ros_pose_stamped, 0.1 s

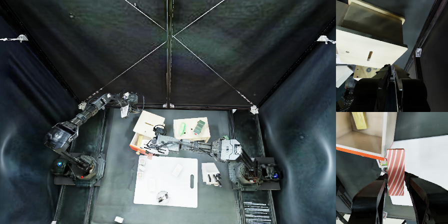R 77 89 129, -1 26 -97, -20 -95 -25, 24. L 321 181 168, 1 -67 -75, 100 4 -2, 0. Camera -206 -7 1256, 44 1 -90, 2 -100 1
right_pose: {position: {x: 0.0769, y: 0.0887, z: 0.1286}, orientation: {x: -0.986, y: 0.101, z: 0.019, w: 0.128}}
right_gripper: {position: 0.0245}
left_pose: {position: {x: 0.3205, y: 0.1809, z: 0.1684}, orientation: {x: 0.647, y: 0.674, z: -0.253, w: 0.251}}
left_gripper: {position: 0.0000}

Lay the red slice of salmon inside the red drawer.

right_pose: {position: {x: 0.1051, y: 0.1150, z: 0.1462}, orientation: {x: -0.979, y: 0.124, z: 0.043, w: 0.156}}
right_gripper: {position: 0.0108}
left_pose: {position: {x: 0.3205, y: 0.1810, z: 0.1682}, orientation: {x: 0.647, y: 0.674, z: -0.253, w: 0.251}}
